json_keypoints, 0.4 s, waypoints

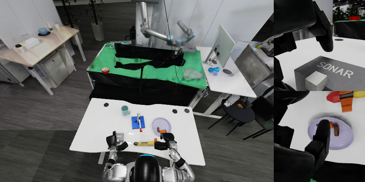R 250 -164 154, -7 17 -98, 95 31 -2, 46, tips -11 55 133, -10 112 130, -48 45 62. L 297 246 44, 47 5 -88, -88 -9 -47, 80, tips 1 -39 133, -2 -133 132, -40 -46 63. Camera -86 56 1163, 66 2 -75, 5 -100 2
{"right": {"points": [258.7, -183.9, 271.5, 218.6, -173.9, 154.1, 281.4, -153.4, 153.0], "thumb": [-11.2, 54.9, 132.8], "index": [-10.2, 111.6, 130.4], "middle": [-47.7, 45.5, 62.4]}, "left": {"points": [240.3, 240.8, 149.6, 252.7, 241.7, 20.1, 340.6, 251.2, 67.6], "thumb": [1.2, -38.7, 132.8], "index": [-1.7, -132.5, 132.3], "middle": [-40.1, -46.3, 63.0]}}

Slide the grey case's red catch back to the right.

{"right": {"points": [258.6, -184.0, 271.6, 215.7, -174.8, 154.2, 284.5, -152.4, 153.1], "thumb": [-11.1, 55.6, 132.8], "index": [-10.2, 111.5, 130.4]}, "left": {"points": [240.3, 230.4, 157.7, 251.4, 230.7, 27.1, 343.2, 240.1, 77.2], "thumb": [1.2, -38.9, 132.8], "index": [-1.5, -131.9, 132.4]}}
